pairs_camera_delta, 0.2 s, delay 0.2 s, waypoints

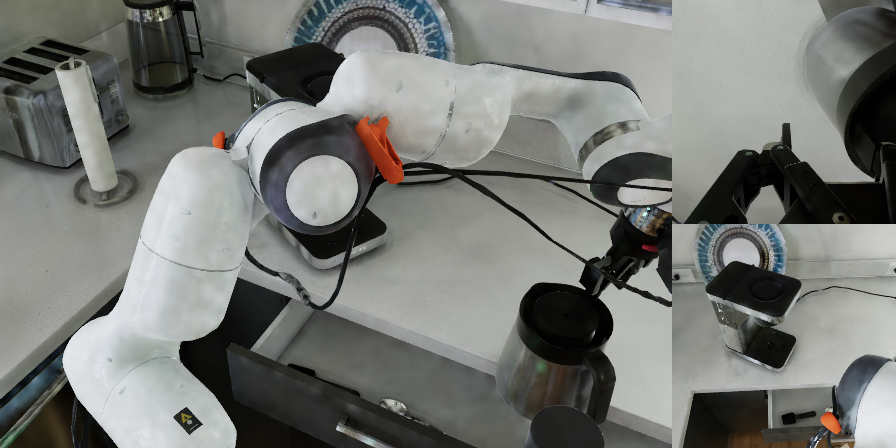R 405 98 1042, -9 65 75, -86 33 -39, 56. Camera 909, 0 -78 -63

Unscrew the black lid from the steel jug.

position x=-2 y=+2 z=+4 rotation rx=-2.6 ry=-3.3 rz=-4.0 grip=+1
